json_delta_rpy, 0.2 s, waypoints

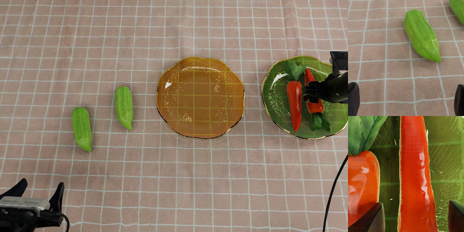R 442 -405 47, 18 1 -98, -1 -100 -1, 51. L 193 278 116, 82 -7 -57, -10 -100 -2, 78. Camera 154 -27 745, 31 2 -95, 1 -100 -2

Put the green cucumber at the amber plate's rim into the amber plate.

{"right": {"position": {"x": -72.8, "y": 30.0, "z": 95.5}, "rotation": {"roll": -1.6, "pitch": -6.7, "yaw": -0.9}, "grip": 0.51}, "left": {"position": {"x": 87.9, "y": -33.7, "z": -4.7}, "rotation": {"roll": 0.0, "pitch": 26.3, "yaw": 10.3}}}
